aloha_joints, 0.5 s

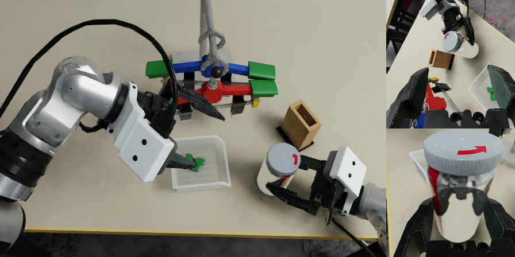R joints -34 -59 69 34 75 -38 56, 304 -144 58, 42 89 -20, 90 -43 0, 52. L joints -75 44 -50 19 -31 -16 -76, 291 -14 211, -12 -83 -55, -63 49 -61, 70. Camera 68 -2 670, 46 0 -89, 0 -100 0
[-1.313, 0.763, -0.867, 0.331, -0.540, -0.285, -1.324, 0.85, -0.589, -1.037, 1.212, 0.589, 1.310, -0.655, 0.984, 0.64]

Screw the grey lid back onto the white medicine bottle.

[-1.317, 0.769, -0.879, 0.334, -0.548, -0.290, -1.317, 0.86, -0.572, -0.990, 1.209, 0.660, 1.313, -0.686, 1.015, 0.85]
